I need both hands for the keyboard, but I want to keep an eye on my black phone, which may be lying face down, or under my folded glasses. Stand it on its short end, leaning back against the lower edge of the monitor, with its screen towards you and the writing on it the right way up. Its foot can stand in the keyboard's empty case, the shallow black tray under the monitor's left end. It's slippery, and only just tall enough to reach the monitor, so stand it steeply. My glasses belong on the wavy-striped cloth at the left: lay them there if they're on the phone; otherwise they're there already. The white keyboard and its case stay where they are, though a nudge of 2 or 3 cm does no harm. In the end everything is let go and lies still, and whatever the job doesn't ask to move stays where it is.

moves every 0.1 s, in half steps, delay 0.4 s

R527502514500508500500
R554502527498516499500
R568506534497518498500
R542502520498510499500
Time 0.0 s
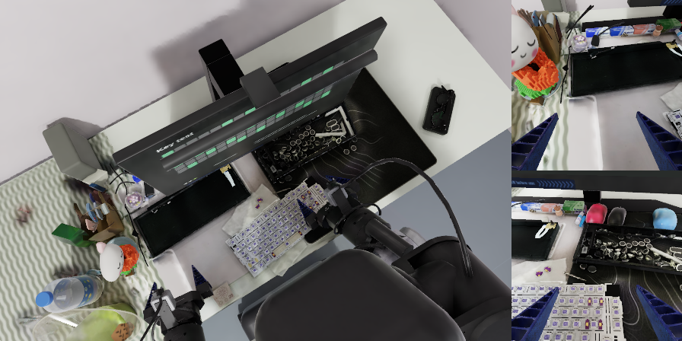C577 R538735292446556563577501564104e615673199 L447735235467556576591498540104e497674125

R542504520499510497500
R558504527498516499500
R568504534498520499500
R542502520500512500500
R542504520498510499494e510496506
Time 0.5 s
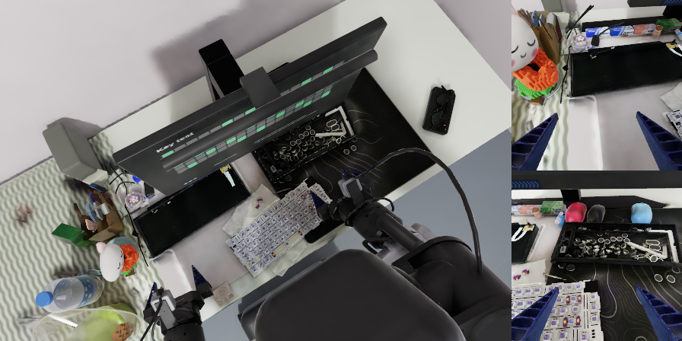C577 R549735298454557568583502555104e616672198 L447735235467556576591498540104e497674125

R558504527498516499494
R566502534499518497500
R539502521498510499500
R541502522498510499500
R557504529498516499500
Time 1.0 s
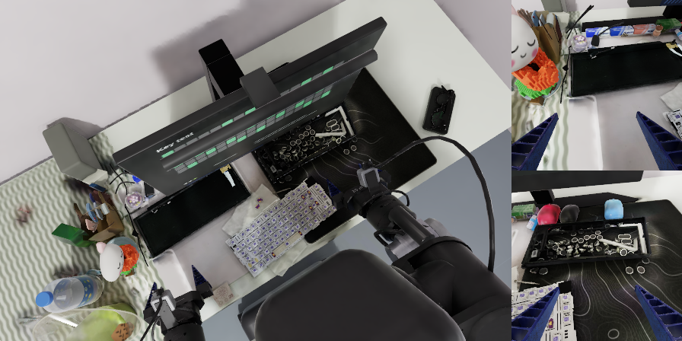C577 R563736304463558573590503544100e617671199 L447735235467556576591498540104e497674125

R567504533499518497500
R540502519500512500500
R541502522500512500500e511500513
R557502529498516499500e512502519
R566502534499516497500
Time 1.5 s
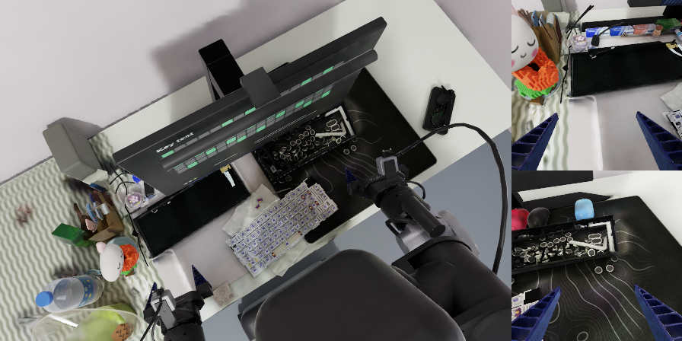C577 R576737311474559576595502531098e618672201 L447735235467556576591498540104e497674125

R539500521500510500500
R541502522498512499494
R557502529498516499494
R566500534498518499500
R542502520498510499500
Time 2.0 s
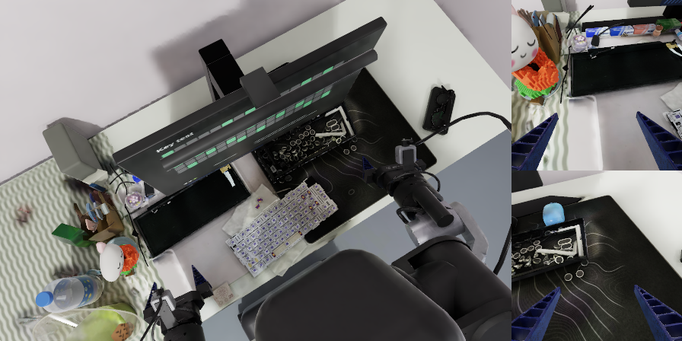C577 R589737318483560578598502519098e620673204 L447735235467556576591498540104e497674125

R541500522500510500500
R555502528498516499500
R566502534498518499500
R538500522500510500500
R542500520499512497500
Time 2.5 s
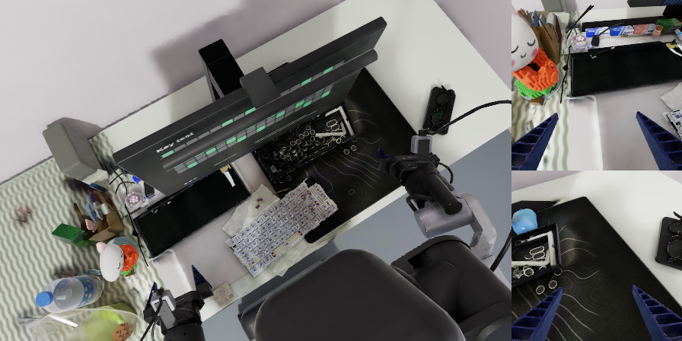C577 R601738324493561579600502507093e621675208 L447735235467556576591498540104e497674125

R557502529498516499500
R567500535498518499500
R542500520498512499500
R539500521500512500494
R555502528500516500494
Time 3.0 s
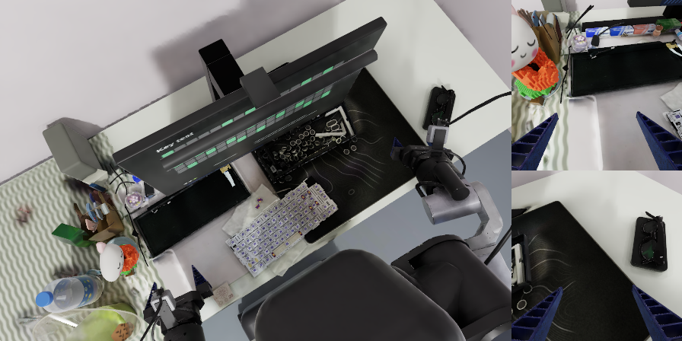C577 R614739330504562578600501494093e621677213 L447735235467556576591498540104e497674125

R562502532498516499500
R541502522498510499500
R532500517500510500500
R534500518500510500500
R532498517500508500500
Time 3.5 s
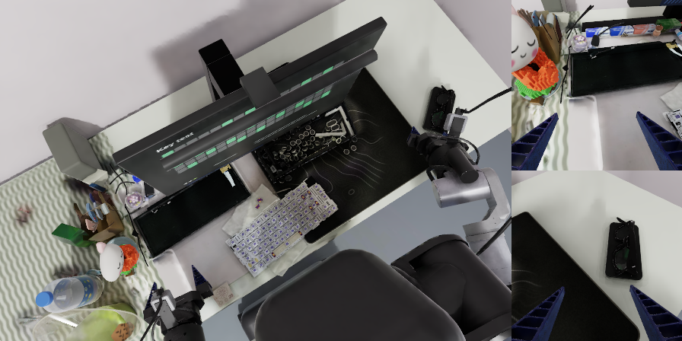C577 R628739337514563576598501481088e622679220 L447735235467556576591498540104e497674125

R527500514498508499500
R522500511498506499500
R515498509
R515500506500504500500
R512500507
